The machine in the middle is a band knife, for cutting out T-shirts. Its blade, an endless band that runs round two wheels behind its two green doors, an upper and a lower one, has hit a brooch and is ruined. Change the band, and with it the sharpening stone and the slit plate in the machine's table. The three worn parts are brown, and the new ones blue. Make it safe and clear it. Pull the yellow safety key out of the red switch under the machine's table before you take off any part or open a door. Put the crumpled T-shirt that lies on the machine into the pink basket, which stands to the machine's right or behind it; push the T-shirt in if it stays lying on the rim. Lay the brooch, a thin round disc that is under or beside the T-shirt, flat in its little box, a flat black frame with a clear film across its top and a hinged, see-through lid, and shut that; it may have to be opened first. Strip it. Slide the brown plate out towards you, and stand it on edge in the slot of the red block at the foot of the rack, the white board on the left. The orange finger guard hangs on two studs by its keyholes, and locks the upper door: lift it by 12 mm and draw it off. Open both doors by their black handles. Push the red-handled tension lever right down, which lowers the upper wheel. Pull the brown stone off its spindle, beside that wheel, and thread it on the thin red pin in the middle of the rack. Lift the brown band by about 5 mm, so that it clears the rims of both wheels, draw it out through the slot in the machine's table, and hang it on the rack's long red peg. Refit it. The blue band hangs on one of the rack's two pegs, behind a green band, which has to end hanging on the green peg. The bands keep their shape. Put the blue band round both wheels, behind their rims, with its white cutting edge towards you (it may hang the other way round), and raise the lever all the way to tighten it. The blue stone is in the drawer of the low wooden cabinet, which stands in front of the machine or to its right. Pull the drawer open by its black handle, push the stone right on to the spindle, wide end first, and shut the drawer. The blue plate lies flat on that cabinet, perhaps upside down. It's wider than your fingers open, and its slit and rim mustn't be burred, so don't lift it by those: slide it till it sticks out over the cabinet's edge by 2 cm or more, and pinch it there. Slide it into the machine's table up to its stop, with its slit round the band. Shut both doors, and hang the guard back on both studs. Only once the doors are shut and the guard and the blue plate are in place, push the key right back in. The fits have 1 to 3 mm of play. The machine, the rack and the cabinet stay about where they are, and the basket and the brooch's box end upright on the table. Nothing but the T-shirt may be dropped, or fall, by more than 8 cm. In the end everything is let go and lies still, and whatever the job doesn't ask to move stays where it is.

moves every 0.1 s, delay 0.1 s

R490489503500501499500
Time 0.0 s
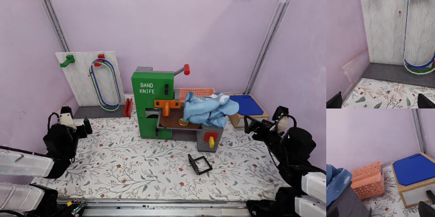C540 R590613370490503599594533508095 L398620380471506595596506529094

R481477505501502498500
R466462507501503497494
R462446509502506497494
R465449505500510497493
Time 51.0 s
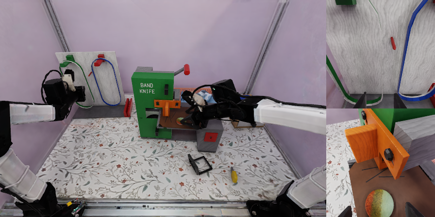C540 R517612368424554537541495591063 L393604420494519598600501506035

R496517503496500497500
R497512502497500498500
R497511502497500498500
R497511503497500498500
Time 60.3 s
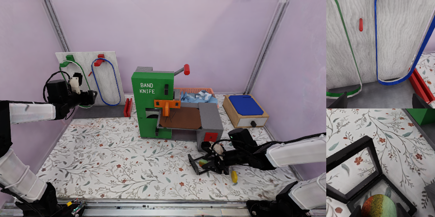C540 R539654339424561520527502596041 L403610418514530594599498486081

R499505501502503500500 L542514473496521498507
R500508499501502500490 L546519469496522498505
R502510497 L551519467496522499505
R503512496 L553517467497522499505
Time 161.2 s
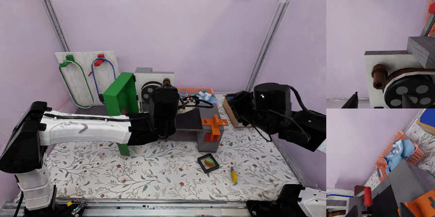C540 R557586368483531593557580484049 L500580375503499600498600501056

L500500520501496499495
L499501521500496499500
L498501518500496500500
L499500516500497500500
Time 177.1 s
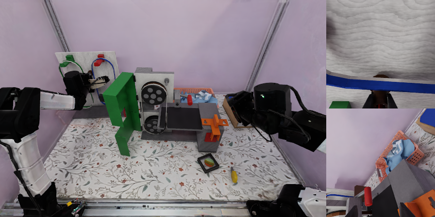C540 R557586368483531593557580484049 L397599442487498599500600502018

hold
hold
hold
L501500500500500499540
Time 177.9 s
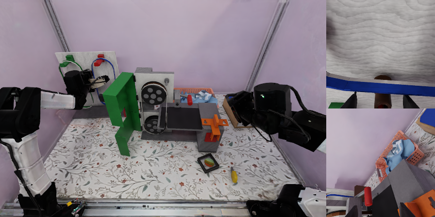C540 R557586368483531593557580484049 L397598443487498599501600502060

hold
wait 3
L503501487
L506501474
L507501462500500497500
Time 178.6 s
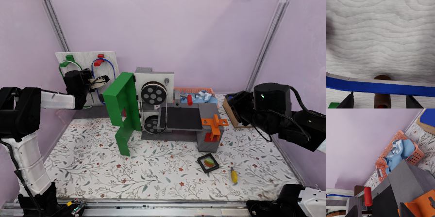C540 R557586368483531593557580484049 L397600442487499599501600501066

L506494453501500493500
L508478463506499485500
L510473474508498479500
L514480485507497474496
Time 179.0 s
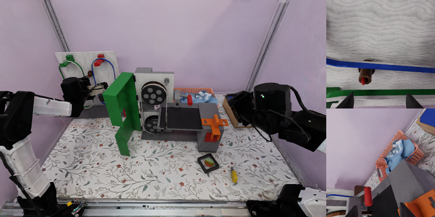C540 R557586368483531593557580484049 L398605433488505599505600496066

L516494489503496472500
L522499490500494471494
L527502491499493471500
L534503491497491471494
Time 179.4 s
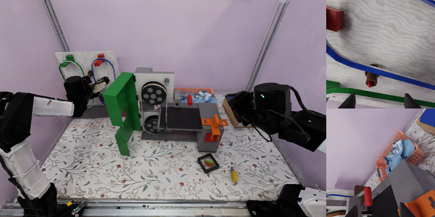C540 R557586368483531593557580484049 L403602431487503599529596501062

L539500492498490471500
L527497494499490478500
L527501493498491478495
L527509493496491478495
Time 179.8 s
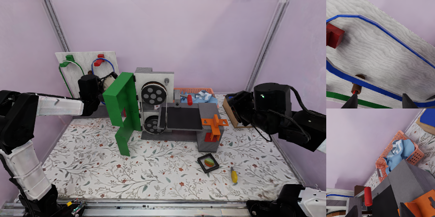C540 R557586368483531593557580484049 L417602430484510598554584501055

L521510494496492482500
L524510494497495480495
L521511494498497478495
L516509495499498475494
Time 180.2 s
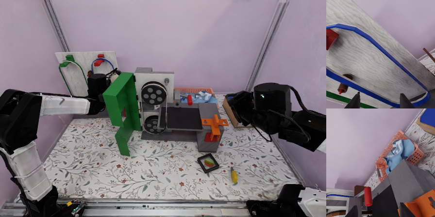C540 R557586368483531593557580484049 L425603429482514597567574501050

L517506496500500473500
L512504497500501472495
L508503499501502471500
L507501499501503471500
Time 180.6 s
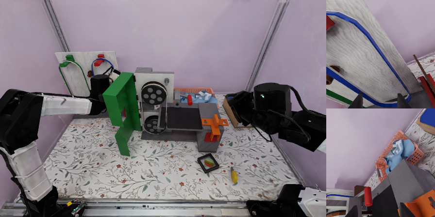C540 R557586368483531593557580484049 L428605428485519597584554503043

L505499499501503470500
L504499498500502470500
L501499498500502470500
L503499499499500471500
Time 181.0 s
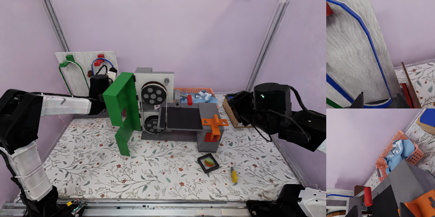C540 R557586368483531593557580484049 L431606429493521598596529501042

L507499501499500472500
L505500505499499480500
L503499508500499487500
L501501510500499493500
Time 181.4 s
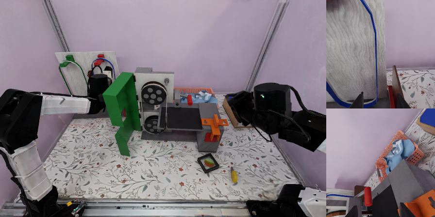C540 R557586368483531593557580484049 L433605430498522598600505501042

L499504510499499497500
L497503510
L496500510
L496500509
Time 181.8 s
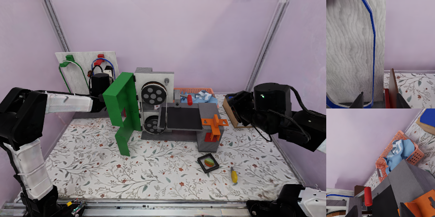C540 R557586368483531593557580484049 L434606433498522597600500502042

L497501505
L498502502
L498502500
L498500500
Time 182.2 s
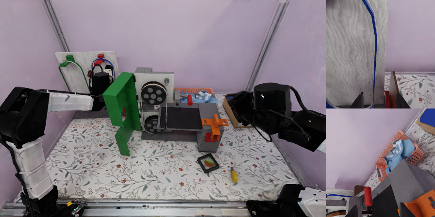C540 R557586368483531593557580484049 L433606435498522597600500502042

L498500500
L498500500
hold
L498499500
hold
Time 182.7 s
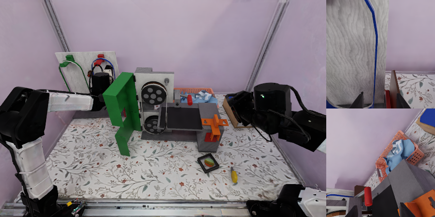C540 R557586368483531593557580484049 L433607435498523597600500502042

hold
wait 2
L499501509501500502492
L497503518502500503492
L496504522502500504495
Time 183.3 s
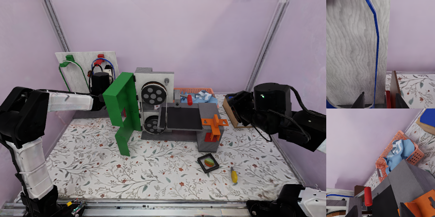C540 R557586368483531593557580484049 L432606436498523597600500502037

L496508522501500505500
L498507519502501505500
L500502518503501505500
L501500512503501504500
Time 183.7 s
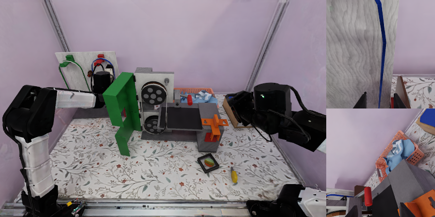C540 R557586368483531593557580484049 L431609442496523597600504503035

L501499507502501503500
L501497503
L501496502
L501497502502501501466
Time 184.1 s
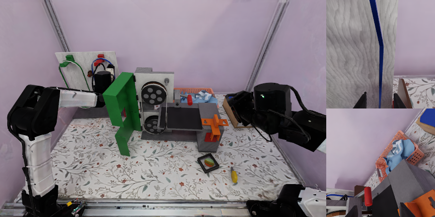C540 R557586368483531593557580484049 L431610444496522597600506503035

L501498501502501501466
L501498501502501500480
hold
hold
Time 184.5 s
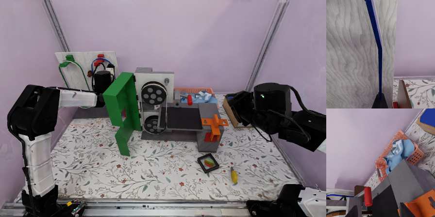C540 R557586368483531593557580484049 L431609444496521598600507503002

hold
L503495500501500498500
L505490499501499497500
L505485499501498495500
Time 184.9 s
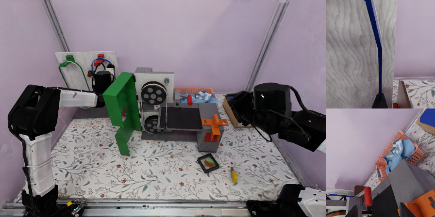C540 R557586368483531593557580484049 L431609445496521598600506503002

L504479500501498494500
L503471499501497493500
L502466499501497493500
L503462497501497493500
L502458496502497493499
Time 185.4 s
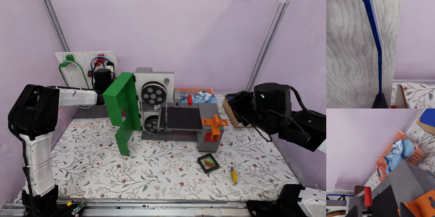C540 R557586368483531593557580484049 L431607446495521598600503504002

L502462494502497494499
L501464493503497495499
L501472492502498496499
L501475491502498497499
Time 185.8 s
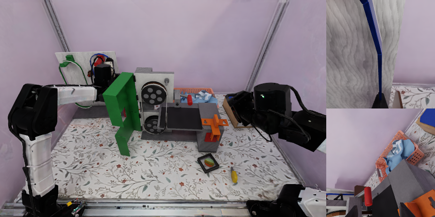C540 R557586368483531593557580484049 L431603447495522597600500505002

L501473491503498497499
L501471491504498497499
L501472492504498497499
L502476494504499497499
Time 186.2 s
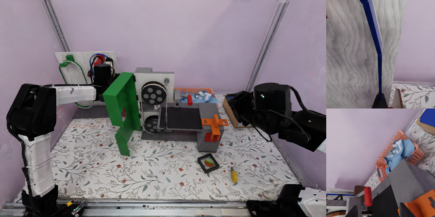C540 R557586368483531593557580484049 L431602446495523597600499505002

L502486497502499498499
hold
L499511501
L499513501497500501500
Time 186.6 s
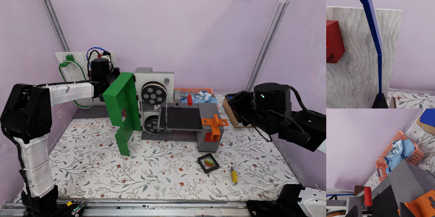C540 R557586368483531593557580484049 L432593444495518598600496506002

L500512502
L500511502
L500510502
L500510502
L500510502
L500510502
L500510501
L501510494498502501500
L502509487498503502499
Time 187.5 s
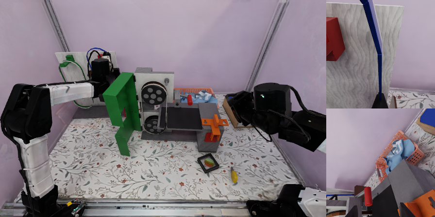C540 R557586368483531593557580484049 L432593444494519598600496507002

L502507480499504502500
L502494476501504501500
L503477473505505500500
L504463472508505499499
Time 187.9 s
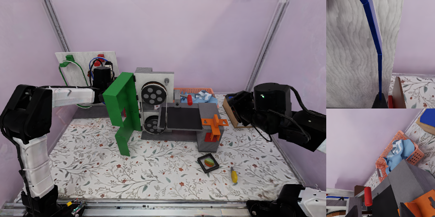C540 R557586368483531593557580484049 L431606441494528596600499506002

L506460471509506499500
L507465471509506499500
L507472472507506500500
L506476472506506500499
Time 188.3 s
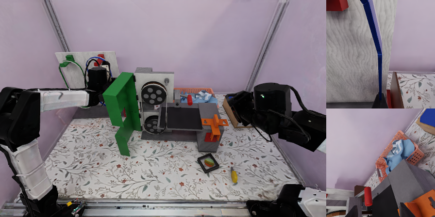C540 R557586368483531593557580484049 L431602433498526596600499502002

L506476472506506500499
L506475471507506500499
L506475467507507500499
L506477464507507500499
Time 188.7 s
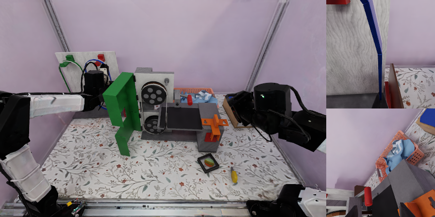C540 R557586368483531593557580484049 L432602425501527596600499499002

L506479462507508499499
L506479463507508499499
L506479474507506499499
L506480485507505499499
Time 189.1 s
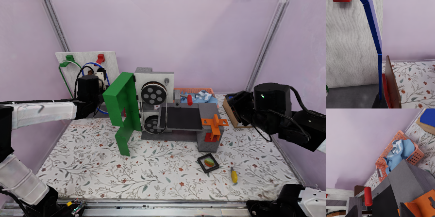C540 R557586368483531593557580484049 L432602415507527596600499494002

L498467493511501500499
L490458494515498501499
L488457493515498502499
L490446490519498501499
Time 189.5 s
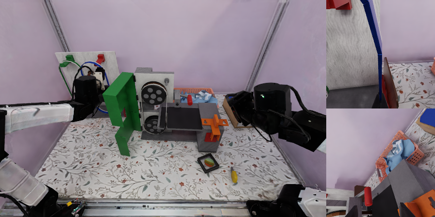C540 R557586368483531593557580484049 L432599413508523597600499492002

L493439488521498501499
L494435486523498501499
L494446488519498501499
L498445485519499500499
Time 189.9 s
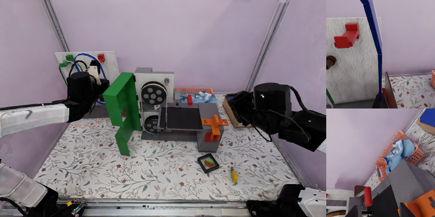C540 R557586368483531593557580484049 L431586411507508599600500492002

L503445482518501500499
L507440478519502500499
L507446480517502500499
L509444478518503499499
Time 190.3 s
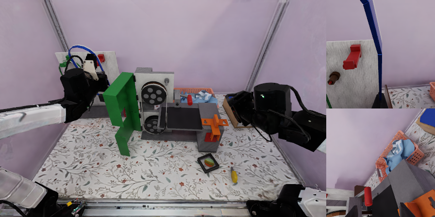C540 R557586368483531593557580484049 L432576409509497600600502491002

L512442477518504498499
L516438474519505498499
L513442476517505498499
L513438473518505497499
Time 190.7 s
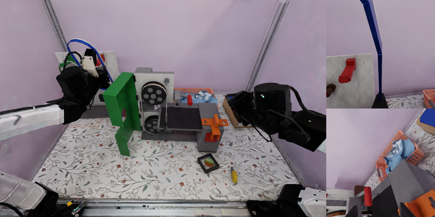C540 R557586368483531593557580484049 L437568405513487598599502487002

L513436471518506496499
L518434467519507496499
L514441471517506496499
R496499499501498499500 L515442469516507496499
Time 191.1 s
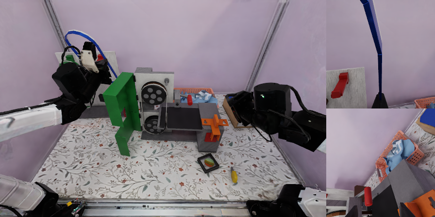C540 R557586368483531593557580484049 L443558399518478596598502481002

R492497498503495497500 L516444467515508496499
R489496497505492496500 L521443463515510496499
R490496497505493496500 L517448467514509497499
R486496496506490495500 L517449465514510497499
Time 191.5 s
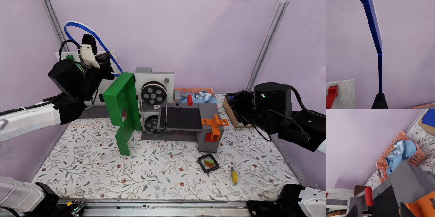C540 R556585368482530594559580486049 L449549393525470592597501474002

R482496495507487493500 L519452464514511497499
R479495494508485492500 L524451459514513497499
R481496494507487493500 L520455464512511497499
R480494493507486493500 L519455462512512497499
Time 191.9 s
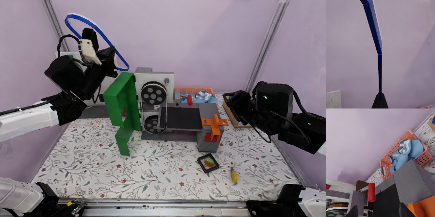C540 R553584367475526593563577495049 L457542386533464587594501465002

R479493493508485493500 L519457460511513497499
R477493493509484492500 L524458456511515498499
R480495493507486493500 L519463462510513498499
R479494492508486493500 L520467462509513499499
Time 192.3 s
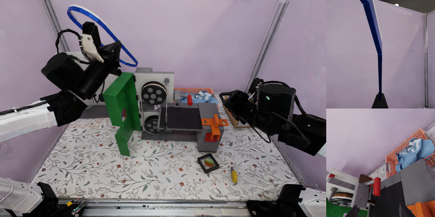C540 R549582366467522592568573506049 L465535378542458580589502454002

R478493492508485492500 L522471462507514500499
R476493491509484491500 L528472457507517500499
R480494492508486493500 L522474462506514500499
R480495492508486493500 L522479463505514501499
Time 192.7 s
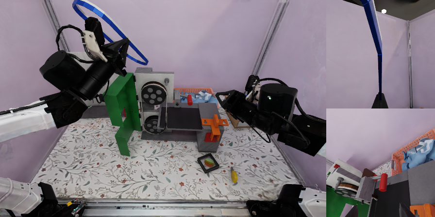C540 R545580364459519589571568518049 L473531369553456573582503443002

R479495492508485492500 L524485464504515503499
R477495491509484491500 L529487460503518504499
R476495490510483491500 L532491457502519505499
R476495490511482491500 L533496458501520506499
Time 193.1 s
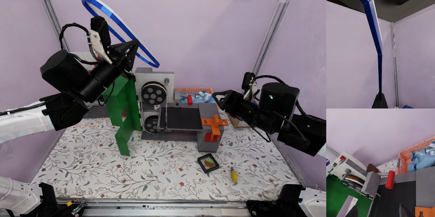C540 R542579362452517586572563528049 L481530362562456565574505433002

R476495490511482491500 L532501461500519506499
R476496489512482491500 L531507464499519508499
R476497488512482490500 L532512466498519508499
R478497488512483491500 L531514468497518509499
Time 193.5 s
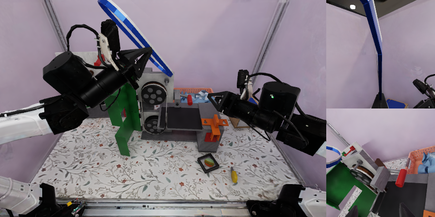C540 R536577359440513579571553546049 L492533350576462552560510420002

R479497486512482491500 L530520469496518510499
R479496485513482491500 L529524469496518511499
R481497486512483492500 L524522472496517510499
R481496486513483492500 L522527473495517511499
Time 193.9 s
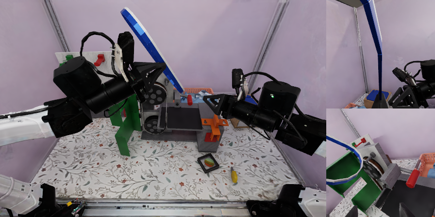C540 R531576355430511570567543560049 L500540342587472541545512412002

R481494485513482492500 L520534474494517512499
R483494486513484493500 L517533476494516511499
R483491485514483493500 L513540478493516513499
R482488485515482493500 L509548480492517516499
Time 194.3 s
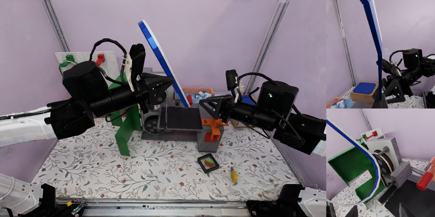C540 R527577352422512561561532573049 L505548336594482530532511406002

R484487487514484494500 L506544483492515514499
R483483487515482494500 L498545483492516515499
R483481486516482494500 L491543484492517514499
R486482487514484495500 L488535487493514512499
